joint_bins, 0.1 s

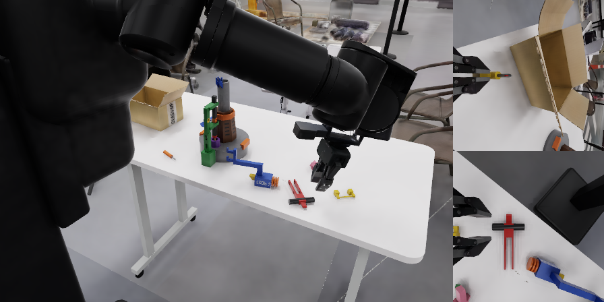R joints -55 -50 76 -56 12 -38 67, 417 -339 67, -17 19 -97, 75 66 0, 33. L joints 120 103 46 -69 86 -41 -21, 352 515 62, 70 -35 -62, -46 -89 -1, 6. Camera -345 -555 631, 70 48 -52, 56 -83 -1

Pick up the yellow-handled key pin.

128 128 128 128 128 128 128 80 115 119 131 115 119 145 130 0
